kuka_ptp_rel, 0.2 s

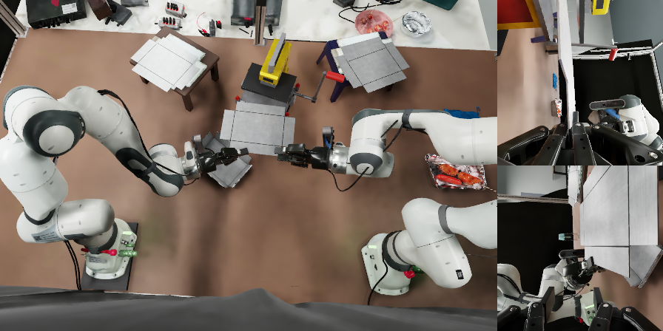R joints -69 35 115 -154 138 156 -91, 275 -84 274, 16 95 -27, -5 -27 -96, 51. L joints 11 24 -54 -153 -150 109 103, 308 35 203, 35 -94 3, -4 2 100, 3. Camera -145 14 1286, 35 0 -94, 5 -100 2

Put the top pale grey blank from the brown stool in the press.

R: PTP_REL {A1 5.32, A2 0.87, A3 -9.60, A4 -0.56, A5 -7.11, A6 -6.21, A7 0.99}
R: GRIP(51.3)
L: PTP_REL {A1 -0.14, A2 0.17, A3 0.09, A4 0.18, A5 -0.10, A6 0.09, A7 0.10}
L: GRIP(0.4)
